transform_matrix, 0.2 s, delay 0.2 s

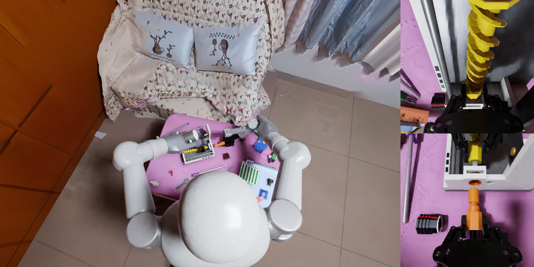R 457 -129 48, -14 70 -70, 98 20 0, 24. L 435 -4 56, 6 -33 -94, 98 19 -1, 24. Camera 46 33 1262, 37 -1 -93, -7 -100 -2
right matrix: -0.137 0.981 -0.141 0.457 0.691 0.196 0.695 -0.129 0.710 -0.002 -0.705 0.048; gripper: 0.024
left matrix: -0.179 0.982 0.058 0.435 0.926 0.187 -0.329 -0.004 -0.334 -0.005 -0.943 0.056; gripper: 0.024

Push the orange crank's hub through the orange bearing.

right matrix: -0.140 0.980 -0.143 0.456 0.690 0.200 0.695 -0.121 0.710 -0.002 -0.704 0.048; gripper: 0.000
left matrix: -0.178 0.982 0.058 0.435 0.925 0.187 -0.329 -0.004 -0.335 -0.005 -0.942 0.056; gripper: 0.000
